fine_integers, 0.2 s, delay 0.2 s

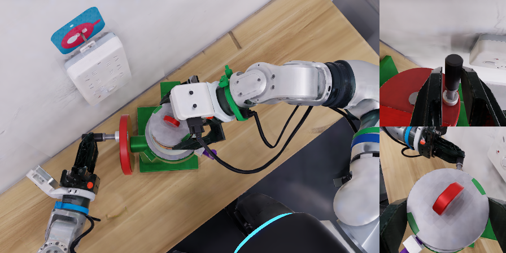R 281 -21 268, 29 75 -60, 93 -37 -1, 71. L 366 108 157, 69 -71 -14, 12 -7 99, 15. Camera 127 59 1050, 17 -12 -98, -60 -80 0
28118,-2141,26775,-20094,-13611,-10000,7086,36619,10830,15725,15968,6857,5427,1528

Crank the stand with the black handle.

28117,-2144,26777,-20114,-13600,-10007,5857,36228,10216,15829,15937,6820,5391,0
